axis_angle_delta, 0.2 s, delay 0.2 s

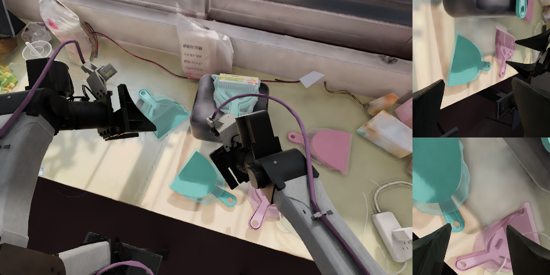R 305 -12 120, 33 37 -87, 79 -61 4, 69. L 303 235 211, 56 -58 -59, 2 -70 71, 82. Camera 101 14 702, 41 12 -90, 28 -96 0

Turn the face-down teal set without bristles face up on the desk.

right position: -4.5 0.0 -3.0; rotation: 0.05 0.14 0.99 13.9; gripper: 7.0
left position: 0.0 0.0 0.0; gripper: 8.2
